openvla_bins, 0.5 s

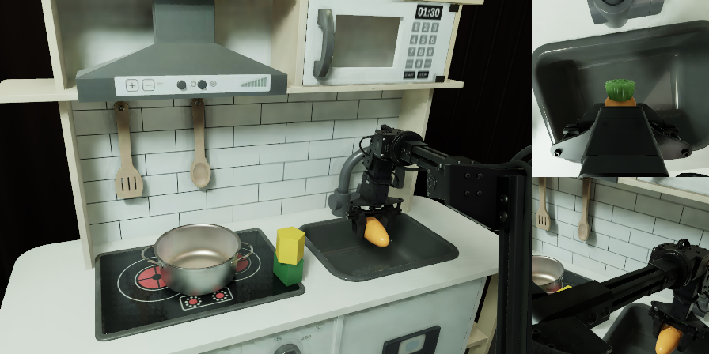R 181 89 678, -4 92 40, 97 -5 24, 35. Camera 358, 4 -93 -38

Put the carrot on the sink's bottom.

127 157 139 127 128 128 0
